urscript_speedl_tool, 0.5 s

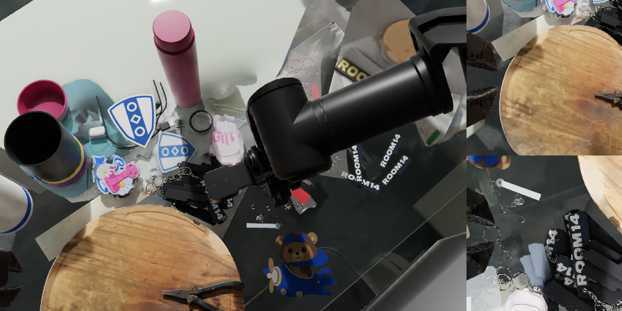R 76 963 215, 0 100 0, -34 0 94, 24. L -354 826 34, 26 97 3, 8 1 -100, 23. Camera 976, 0 96 28, 100 0 0

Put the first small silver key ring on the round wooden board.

speedl(in_tool([0.001, 0.001, -0.015, -0.01, 0.01, 0.00]), a=5) # right
rq_move(222) # right
speedl(in_tool([0.000, 0.000, 0.000, 0.00, 0.00, 0.00]), a=5) # left
rq_move(190) # left
